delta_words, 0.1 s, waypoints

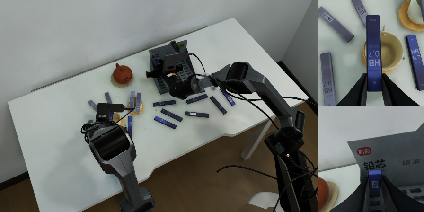R 2 1023 884, -37 29 88, 93 13 35, 17. L -196 1067 587, 3 83 56, 100 0 -6, 17. Camera 1123, 0 84 54, 100 0 0

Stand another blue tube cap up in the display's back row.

R left 20 down 9 away 12 tipnear 7 cw 2 tipright 8 close 14 L right 3 up 39 away 6 tipnear 1 cw 7 tipleft 6 close 14
